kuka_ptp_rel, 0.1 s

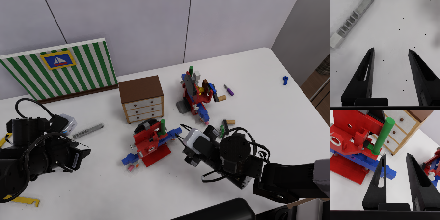R joints 50 90 -26 -47 -21 -18, 291 -82 145, 84 46 -30, 54 -75 37, 24. L joints -15 97 -57 15 -16 19, 343 199 77, 43 -39 -81, -61 -79 6, 42. Camera 58 25 663, 51 -13 -85, -26 -97 0

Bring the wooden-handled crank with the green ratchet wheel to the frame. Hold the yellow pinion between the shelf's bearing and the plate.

R: PTP_REL {A1 -1.68, A2 -0.92, A3 -0.68, A4 3.44, A5 2.86, A6 -3.49}
R: GRIP(24.7)
L: PTP_REL {A1 1.18, A2 0.98, A3 -0.89, A4 0.22, A5 1.85, A6 -2.68}
L: GRIP(42.6)
